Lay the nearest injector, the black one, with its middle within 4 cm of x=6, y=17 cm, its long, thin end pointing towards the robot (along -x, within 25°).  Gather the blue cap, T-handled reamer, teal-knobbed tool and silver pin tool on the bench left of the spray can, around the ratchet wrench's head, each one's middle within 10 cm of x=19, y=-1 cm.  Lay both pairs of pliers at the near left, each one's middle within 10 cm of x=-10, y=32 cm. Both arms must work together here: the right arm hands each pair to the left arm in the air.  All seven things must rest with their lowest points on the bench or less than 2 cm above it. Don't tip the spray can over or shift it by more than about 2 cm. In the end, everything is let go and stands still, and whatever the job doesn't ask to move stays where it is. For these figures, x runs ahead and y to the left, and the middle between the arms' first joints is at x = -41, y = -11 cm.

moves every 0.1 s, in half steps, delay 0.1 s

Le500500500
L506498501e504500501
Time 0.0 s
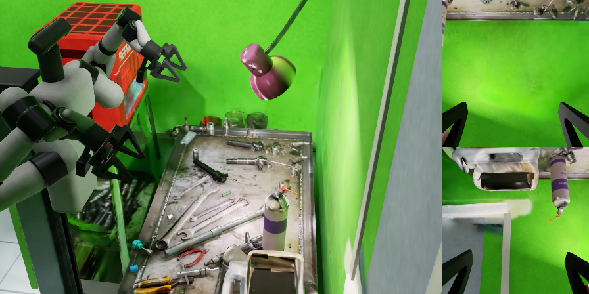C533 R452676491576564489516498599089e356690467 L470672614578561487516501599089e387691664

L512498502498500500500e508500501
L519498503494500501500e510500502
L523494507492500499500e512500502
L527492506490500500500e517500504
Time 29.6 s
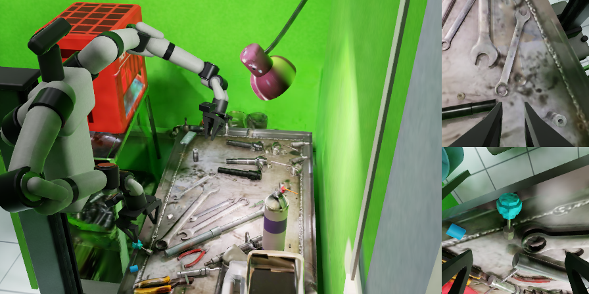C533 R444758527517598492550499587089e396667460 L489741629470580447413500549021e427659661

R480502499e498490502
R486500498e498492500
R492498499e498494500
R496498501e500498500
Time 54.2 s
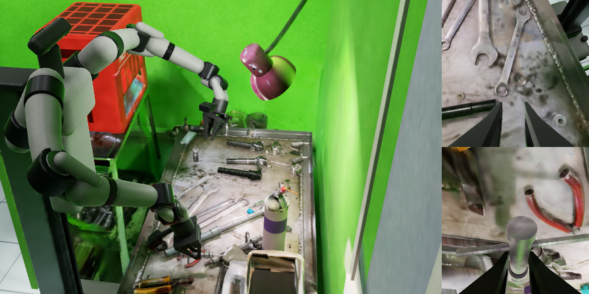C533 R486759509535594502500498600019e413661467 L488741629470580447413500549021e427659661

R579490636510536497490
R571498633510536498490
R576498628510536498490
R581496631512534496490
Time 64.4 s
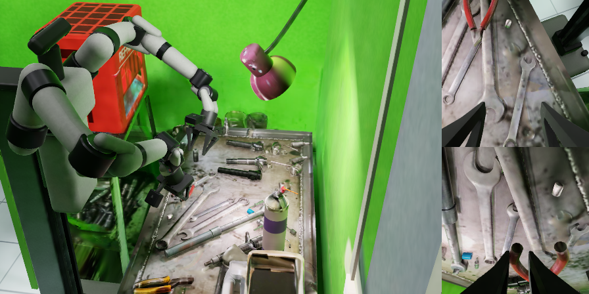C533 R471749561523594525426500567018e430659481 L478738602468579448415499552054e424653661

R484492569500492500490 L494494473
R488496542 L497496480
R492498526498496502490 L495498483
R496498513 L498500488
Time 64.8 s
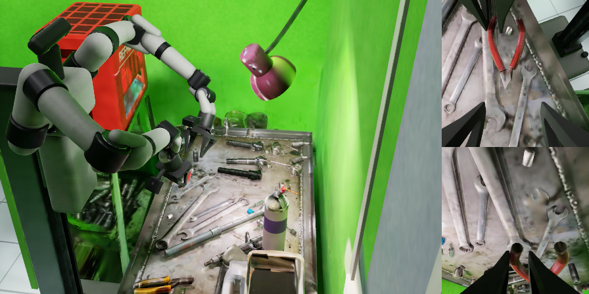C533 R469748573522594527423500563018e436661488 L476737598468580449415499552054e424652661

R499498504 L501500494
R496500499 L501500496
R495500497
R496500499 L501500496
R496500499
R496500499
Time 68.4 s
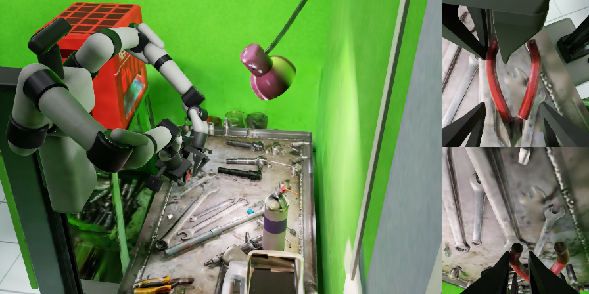C533 R469748574521594526422500563018e437662489 L471748587469580448414500551054e428658660

L500500502500500500460
L500500500500500500460
L500500500500500500467
L500500500500500500467
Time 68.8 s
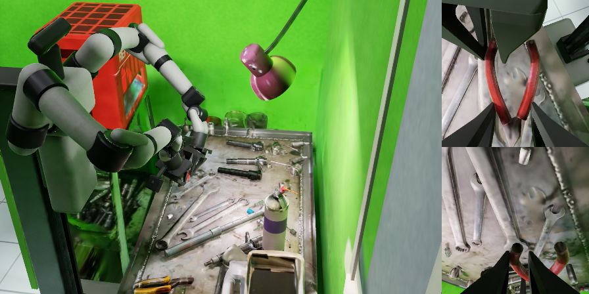C533 R469748574521594526422500563018e437662489 L471748587469580448414500551034e428658660

L500500500500500500467
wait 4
R500500500500500500514
R500500500500500500511
R500500500500500500509
hold
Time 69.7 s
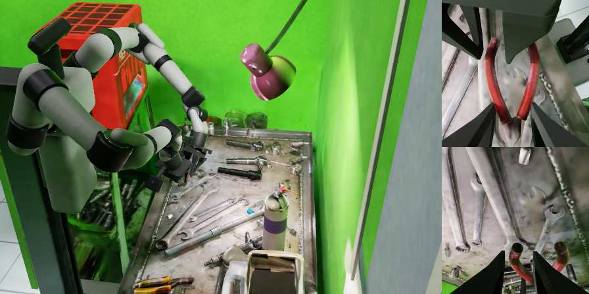C533 R469748574521594526422500563027e437662489 L471748587469580448414500551034e428658660

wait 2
R486494476500504500500 L516500526
R472488452 L530500552
R470494410500518500500 L539500583500474500490
R469506379498532498500 L540496599500448500490
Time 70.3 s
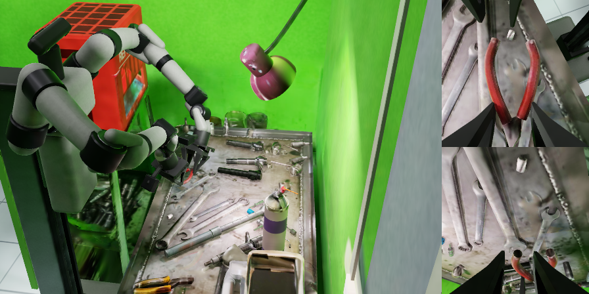C533 R465745567522593528425498566027e430658482 L475748594471579446412500547034e426657661

R475520362496534499500 L525502624502440500490
R483522363496528499500 L511504636504444499490
R486524367498528500500 L495508636502446502490
R480528368500530502500 L490504635500446500490
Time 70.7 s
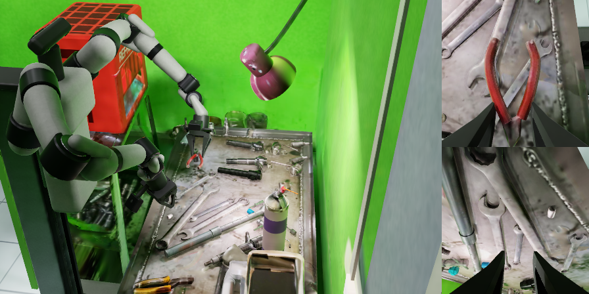C533 R461748544528594521439500579027e416653470 L479749615493579440401500512034e418650663

R482528371500532500500 L488502633500444500490
R478530370498532500500 L488504635502444502490
R478530372498532500500 L490508633502446500490
R480530368498532500500 L490510631502448498490
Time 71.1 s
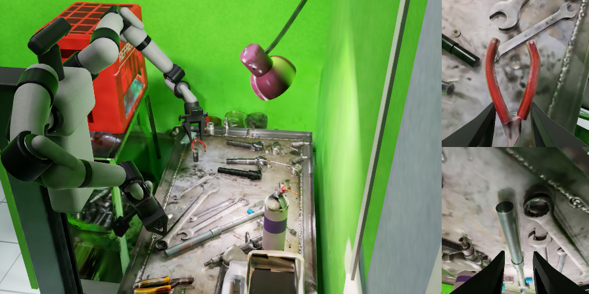C533 R458753516532594514461500592027e399648464 L477750645519579442405500468034e412645664

R480528382498528502500 L487534613502450500490
R478526396498524502500 L488554595500454500490
R482520424500518500500 L491572548498474500490
R484516436498514500500 L495584509498494500490
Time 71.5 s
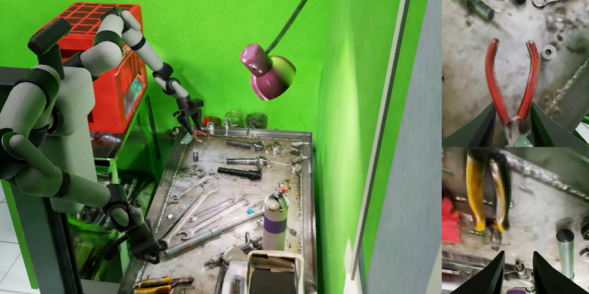C533 R456758495535594508478500597027e391646462 L475760667536581453420501440034e412649665

R485512458500510502500 L502568488
R490510471500506502500 L509546491
R494506487 L512524496
R497504494 L511512504
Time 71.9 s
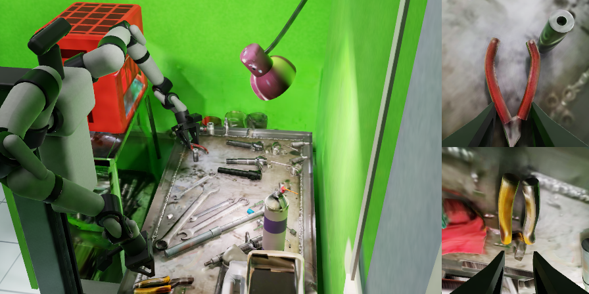C533 R454759489534594506482500598027e389646462 L474772665534580451419498441034e416659665

R496502499 L508504501
R496502499 L510498498
L512494498
L510494500
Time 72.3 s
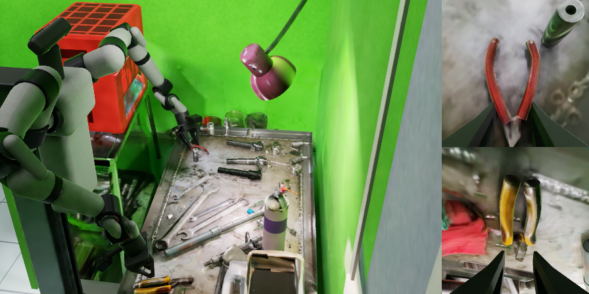C533 R454759489534594506482500598027e389646462 L474773665534580451419498441034e417660665

L510494500
L510494500
L510494500
L510494500
L506496501
L504498501
hold
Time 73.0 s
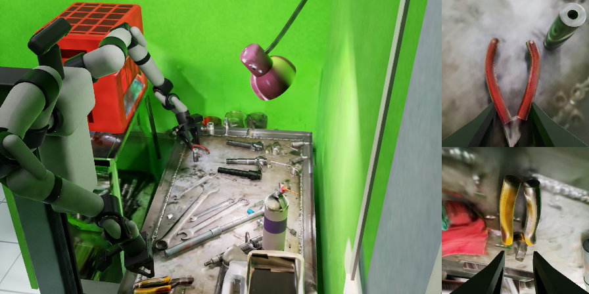C533 R454759489534594506483500598027e389646462 L475772665535580451419500441034e417660665

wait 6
R498528502500500500535 L500500500500500500517
R498558502500500500535 L500500500500500500517
R495566507500500502521 L500500500500500500515
R498554514500498500505
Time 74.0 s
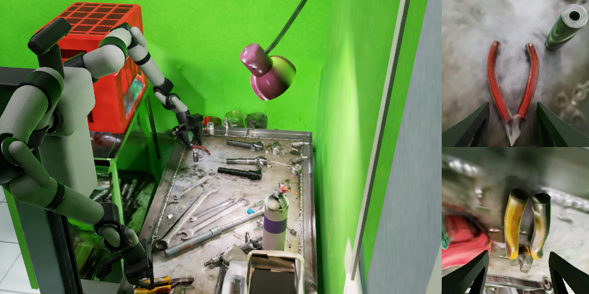C533 R453768488534594506484500599061e392650461 L475772665535580451419500441048e417660665

R503534510 L498486500
R503520506 L500472500
R505508503 L500466498
R507502503 L495470505
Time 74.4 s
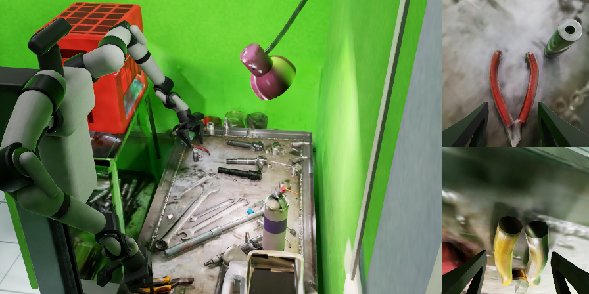C533 R452773489534594506483500599062e394654461 L477767664537579451419501442048e416658665

R507500503 L490486503
R507500503 L490496500
R507498503 L491502497
R507498503 L492502499
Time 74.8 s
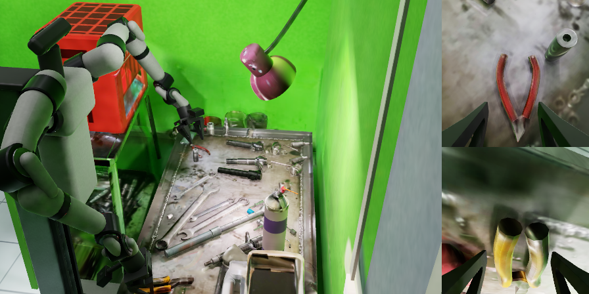C533 R453773489534594506483500599062e394654461 L477765665537579451419502441048e415655665

R507498503 L492502499
R507498503 L492502499
R507498503 L492502499
R504498501 L492502499
R504498501 L492502499
R504498501 L492502499
R504498501 L492502499
R504498501 L496500499
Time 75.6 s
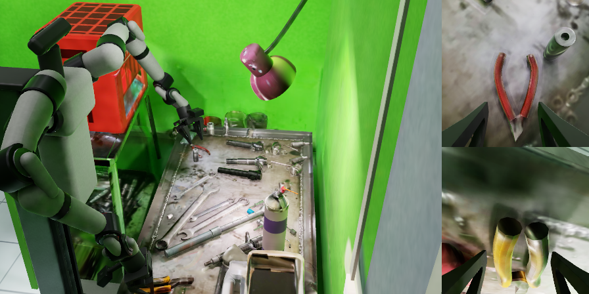C533 R453773489534594506483500599062e395654461 L476766665536579451419501441048e415655665

hold
hold
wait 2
R500500500500500500460 L498500500500500502506
R500500500500500500460 L498500500500500500506
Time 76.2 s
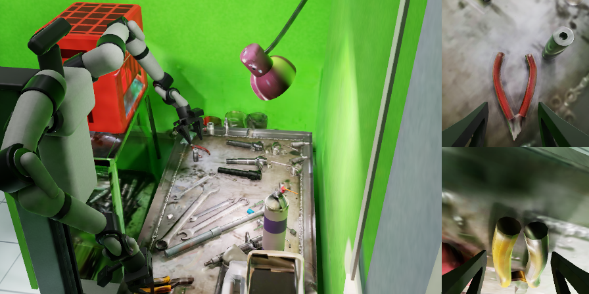C533 R453773489534594506483500599055e395654461 L476766665536579451419500441050e415655665

R500500500500500500460
R498500502500500500460
R500500502500500500460
hold
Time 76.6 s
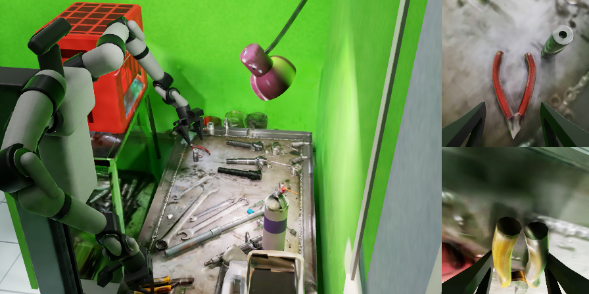C533 R453773489534594506483500599048e394654461 L475766665536580451419500441053e415654665

R500472498 L500480500500510500500
R500442500 L500460500500522500500
R510410523502482498490 L505440483502538500500
R508398539500468500490 L511434468502546498500
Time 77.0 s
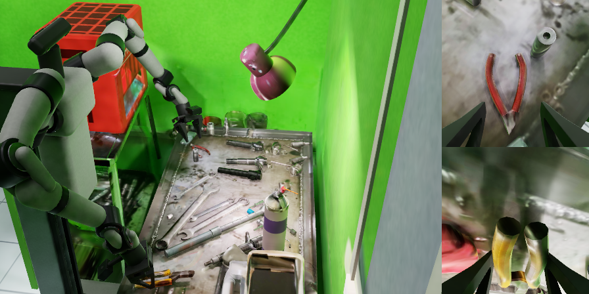C533 R453766491534594507480500598048e393650461 L473762664529580447413498450053e414652665

R515422583500466498490 L521436436499548496500
R521452610500472498490 L518448416499546496500
R516478629502472500490 L516460405500544498500
R513484638504470501490 L518466404500540498500
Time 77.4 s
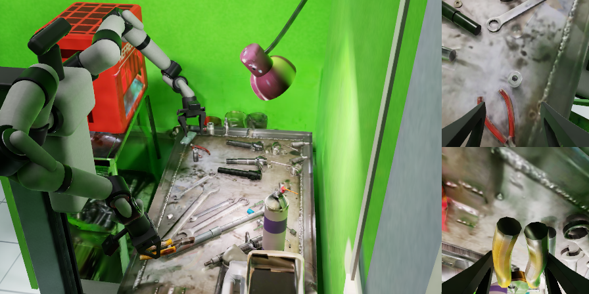C533 R454754511530594514457500590048e396646463 L475750649509580440401499484053e413647664

R520486630502470500490 L519468400500542498500
R523484634502470498490 L516470396500546498500
R519484639502470498490 L519470398500546498500
R515484639502470500490 L517470398500546498500
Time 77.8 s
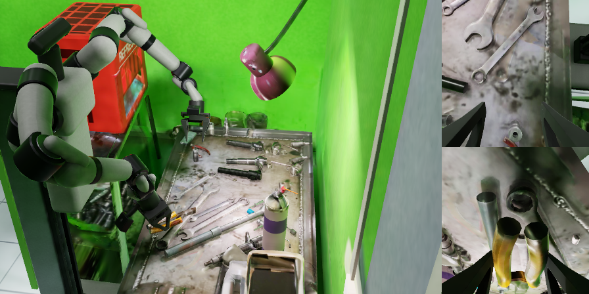C533 R458751536527594519439501579048e411652468 L476745629490579440401499515053e415647664

R517486637504470501490 L518472404500544498500
R516488633502472500490 L516474408500542498500
R513490621502474500490 L514478423502536498500
R509488614502474502490 L512480431500530498500
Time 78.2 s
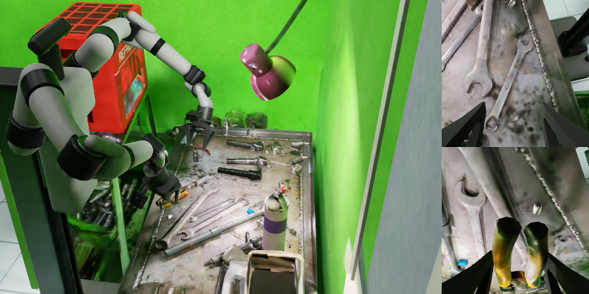C533 R461749562523594525424501566048e428659479 L478740611473579445410499543053e421650662

R509490588502482502490 L511484450500522498500
R507490572502486500490 L510488462502518498500
R501494546502490502490 L508490474502514498500
R503494532502494502490 L509490480500510498500
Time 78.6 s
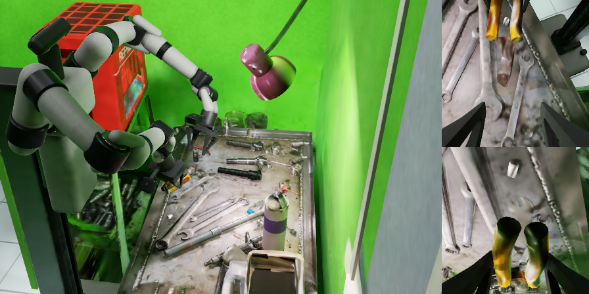C533 R463748576520594528418501557048e436662489 L479738603467579449416499554053e425653661

R504494516 L507494491
R501496508 L507496495
R499496504 L508496499
R499496504 L506496499
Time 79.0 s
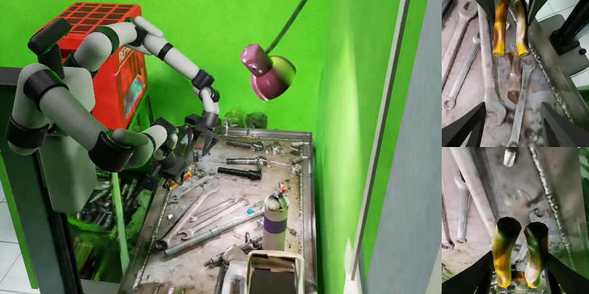C533 R463748577520594528417501556048e438663491 L479738602465579449417499555053e426653660

R501496504 L506496499
R499496504 L508496501
R499496504 L508498501
R499496504 L506496499
R499496504 L506496499
R499496504 L506496501
R501496504 L506498501
L506498501
L506496501
L506496501
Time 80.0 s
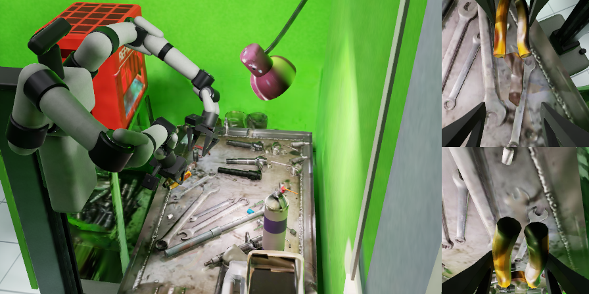C533 R463748578519594528417500556048e438663491 L479738601465579449417499555053e426654660

L508498501
L496514488
L482530476
L474540465
L468548464
L478538473
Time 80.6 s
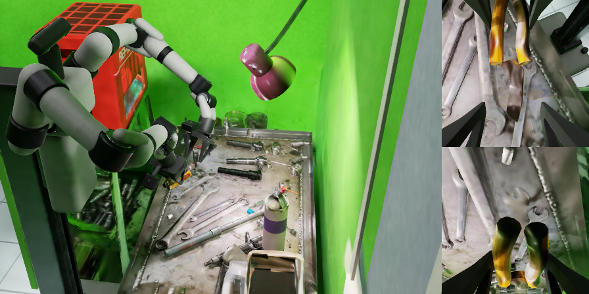C533 R463748578519594528417500556048e438663491 L474744597466580450417500556053e427655660

L485526480
L492516487
L494514489
L499510492
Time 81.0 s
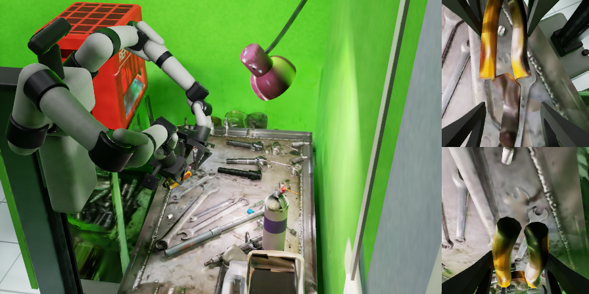C533 R463748578519594528417500556048e438663491 L472747595466580450417500556053e427657660

L499506494
L499504496
L499504496
L502504498
L502504498
L502504498
L502504498
L502504498
L502504498
hold
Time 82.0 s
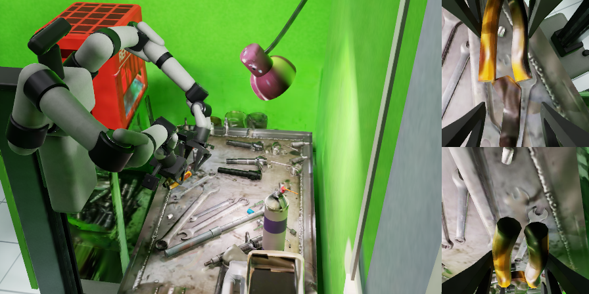C533 R463748578519594528417500556048e438663491 L472748594466580450417500556053e427657660

hold
hold
L500500500500500500460
L500500500500500500460
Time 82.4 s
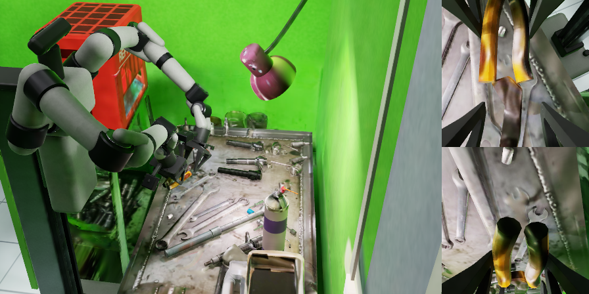C533 R463748578519594528417500556048e438663491 L472748594466580450417500556047e427657660

L500500500500500500461
R504500497 L498500502500500500476
R504500497 L498500502500500500476
R504500497 L498500500500500500476
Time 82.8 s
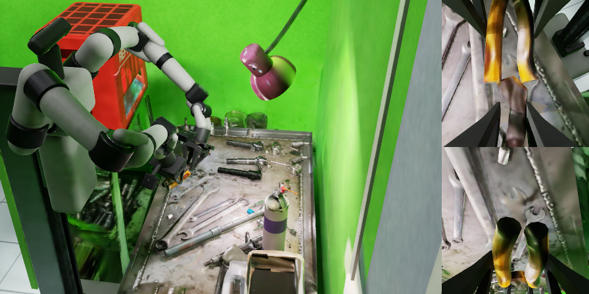C533 R463748578518594529417499556048e438663491 L472748594467580450417500556025e427657660

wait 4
R500500500500500500523
R500500500500500500523
R500500500500500500520
R496504499 L504498501
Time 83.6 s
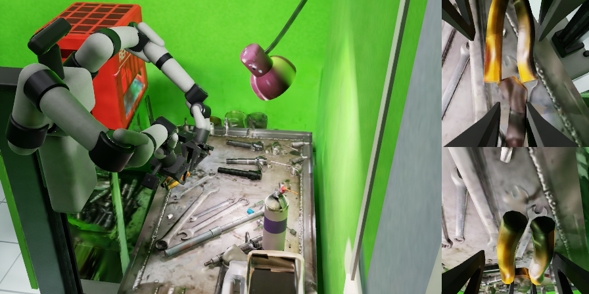C533 R464747578519594529417500556068e438663491 L471748593466579450417500556025e427658660

R496504499 L504498501
R496502499 L504498501
R496502499 L505498503
R480496475500502500500 L520498527
R464490453500504500500 L538498553
R466478412498520500500 L550500589502472500490
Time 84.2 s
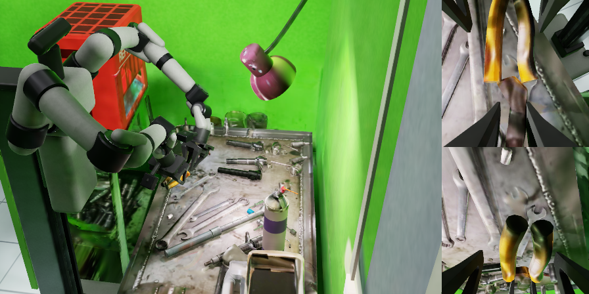C533 R461745575520593530418500557068e433660486 L474749598466579450417500556025e426657660

R470478381496534503500 L551498606500446500490
R480472368498536502500 L538502628502440500490
R490470368498534502500 L528506641504446499490
R492472382498530502500 L518504641502448498490
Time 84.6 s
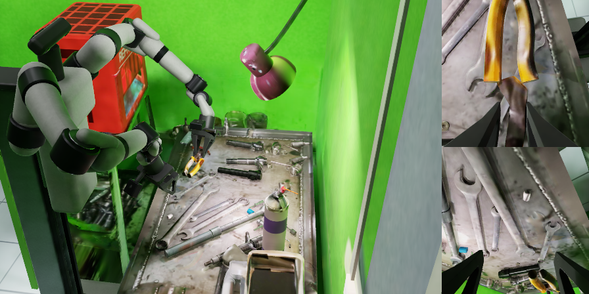C533 R458740555526594524431501572068e420651474 L481749617483579441404499527025e423654662

R494476396500528502500 L511504636500446498490
R490482421503522504500 L509504636500444498490
R494486436500518502500 L507504639502444500490
R494490460500512502500 L505506639502446500490
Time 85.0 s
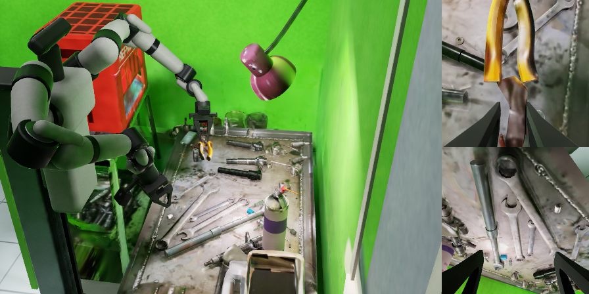C533 R458735535529594518445501583068e404643467 L484751644506579439401499489024e417651664

R490496477502508502500e478476503 L507506639502448498490
R489500492e489480506 L507526626502448498490
R493500497 L508544616502446498490
R496502501 L509562571500468498490
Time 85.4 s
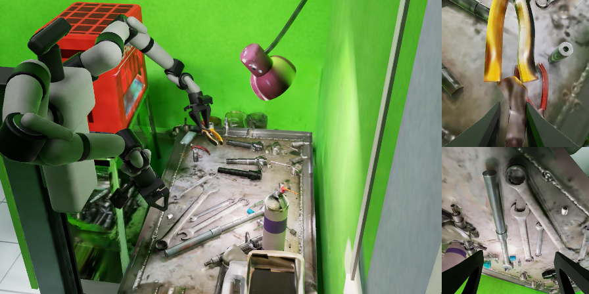C533 R457734531530594517448501586068e399639466 L484755672528580447412499452024e417654665

R494502503 L510578527500490498490
R494502503 L510568497
L506552489
L508526499
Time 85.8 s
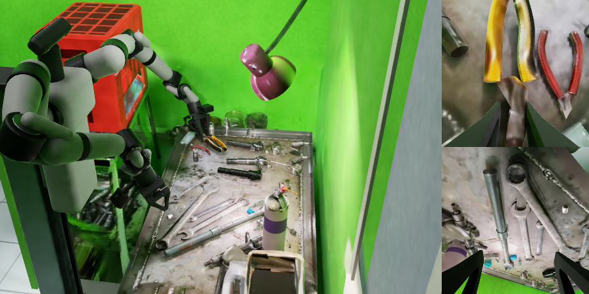C533 R457733531530594518449500586068e399638467 L484772676532580449417497444024e421667664

Re503488508 L511508508
Re503488508 L514498510
L513494506
R501498504 L510494500
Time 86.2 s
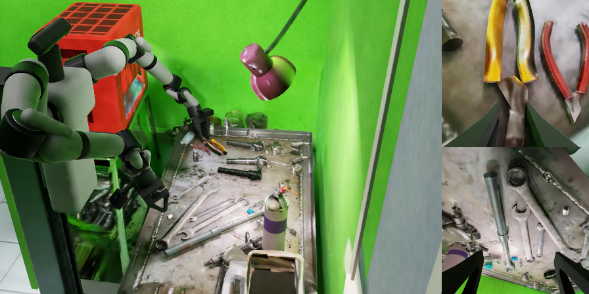C533 R457734531530594517449500586068e399637467 L484773678533580450417499444024e421670664

L509494503
L509494503
L509494503
L509494503
L510494502
L510494502
L509494503
L509494503
L509492503
L509494505
L509494505500500498527
L509494503500500498527
L509492505499500496523
L507494503500500498505
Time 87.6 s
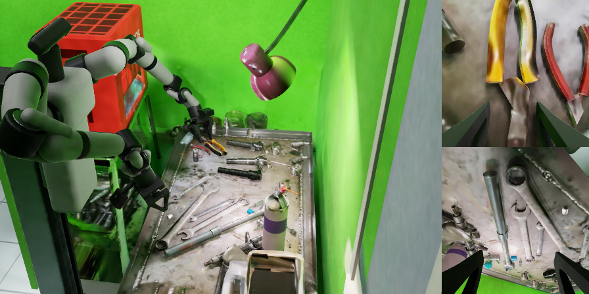C533 R457734531530594518449500586068e399637467 L485773678533580450417499444047e421670664

L505496503
L505496503
L505496503
L504464501
L504430501
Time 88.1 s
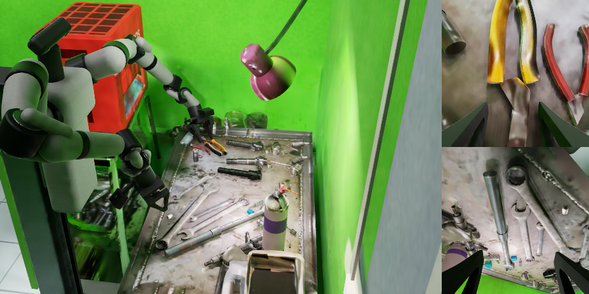C533 R457734531530594518449500586068e399637467 L485772677533579449417499444049e420666664

L514390500
L522364501
L526376488
L523398480
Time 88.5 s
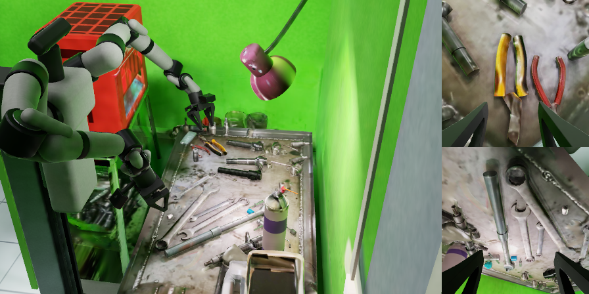C533 R457734531530594518449500586068e399637467 L487753675534580450417499444049e416654665

L514432484
L510452486
L505474495
L500488500
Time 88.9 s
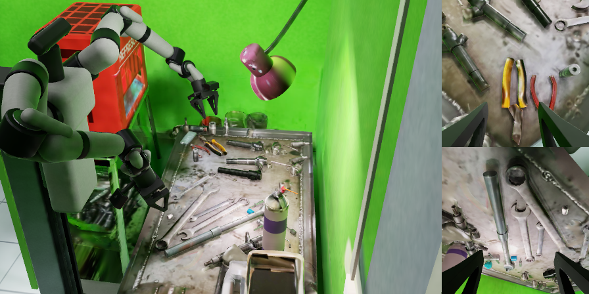C533 R457734531530594518449500586068e399637467 L490740670534579450417500444049e412644664

L497496505
L498498502
L500496502
L500496502
L500496502
L500496502
L500496502
L500496502
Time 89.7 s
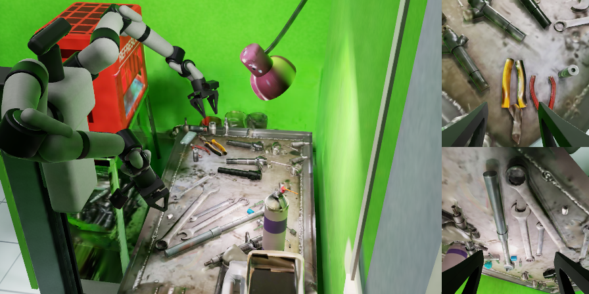C533 R457734531530594518449500586068e399637467 L490740671534579450417500444049e412644664

L500498502
L500498502
hold
hold
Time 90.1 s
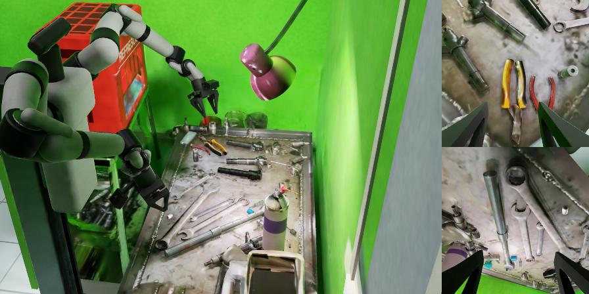C533 R457734531530594518449500586068e399637467 L490740671534579450417500444049e412644664

hold
hold
hold
hold
